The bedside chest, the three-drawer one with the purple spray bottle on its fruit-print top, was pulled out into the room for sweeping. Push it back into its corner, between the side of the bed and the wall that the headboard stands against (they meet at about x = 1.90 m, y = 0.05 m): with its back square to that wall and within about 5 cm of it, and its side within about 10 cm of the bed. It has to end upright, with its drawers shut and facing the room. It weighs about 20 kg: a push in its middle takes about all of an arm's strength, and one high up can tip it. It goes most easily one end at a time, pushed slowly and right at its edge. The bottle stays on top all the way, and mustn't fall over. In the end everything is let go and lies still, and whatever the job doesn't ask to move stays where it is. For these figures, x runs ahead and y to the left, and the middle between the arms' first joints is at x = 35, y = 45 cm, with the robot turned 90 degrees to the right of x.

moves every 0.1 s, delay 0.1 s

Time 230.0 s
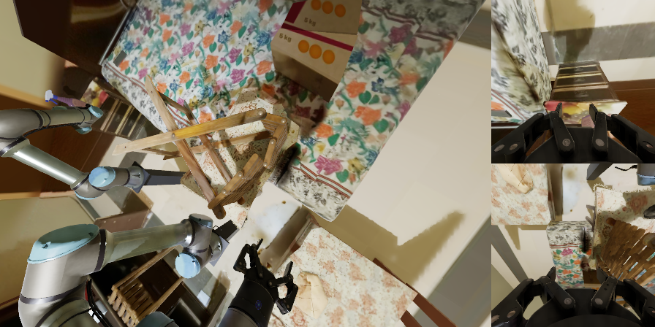C573 R490621203525588540419497558087 L117721390453579540435500424059

hold
hold
hold
hold
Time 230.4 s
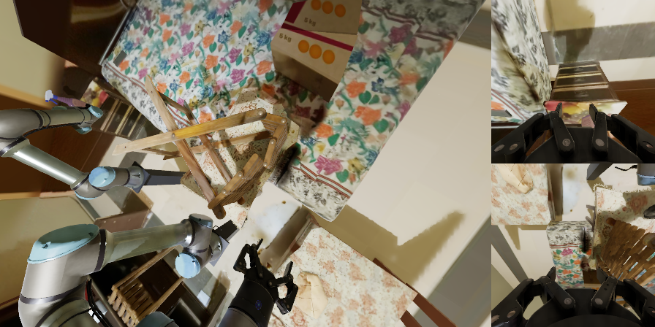C573 R490621203525588540419497558087 L117720390453579540435500424059

done
